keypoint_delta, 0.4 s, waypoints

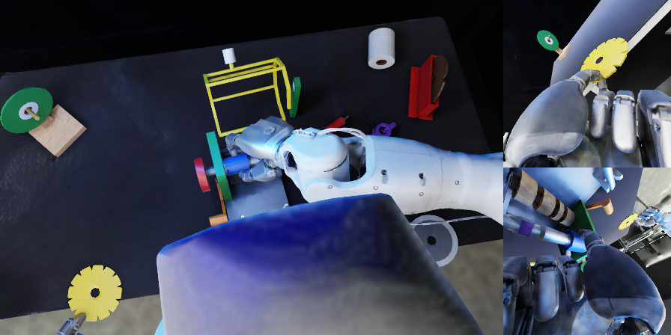R -24 691 190, -32 94 -11, 33 0 -94, 31, tips -48 -74 201, -46 -117 202, -26 -75 100, -5 -78 94, 13 -85 83. L -365 813 -111, 37 11 92, 3 99 -13, 2, tips -37 90 189, -38 99 190, -25 76 99, -4 78 94, 15 84 84. Camera 814, 0 97 26, 100 0 0

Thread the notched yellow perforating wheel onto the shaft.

R500500499493500514503500486t497506501i498495501 L500500500499495501500504500t500500500
